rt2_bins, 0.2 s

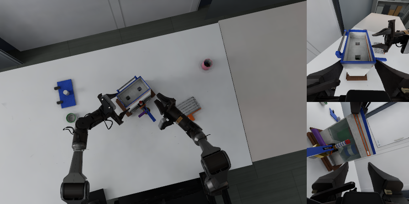R 441 -129 156, 83 55 -14, 32 -25 92, 56. L 459 38 194, 36 -78 -50, -90 -43 1, 87. Camera 237 -64 1499, 15 -3 -99, -22 -98 0

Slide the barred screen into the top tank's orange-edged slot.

0 114 118 129 127 141 116 112 121 143 139 129 126 128 31
